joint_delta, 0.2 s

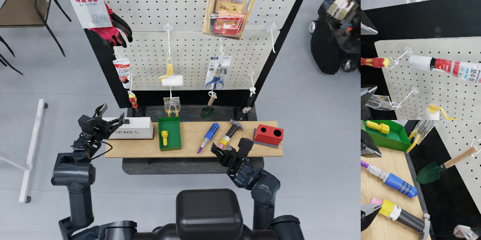R joints 14 -1 -3 -140 -60 66 -35, 414 -114 241, 78 30 -55, 2 -89 -46, 75. L joints 0 32 24 -129 36 55 -26, 512 326 422, 89 -43 -18, -43 -90 0, 78. Camera 15 48 1322, 44 1 -90, -1 -100 -2

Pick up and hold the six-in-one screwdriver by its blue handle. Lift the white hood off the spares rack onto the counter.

R422507479575316523303487 L525453497432494581600492
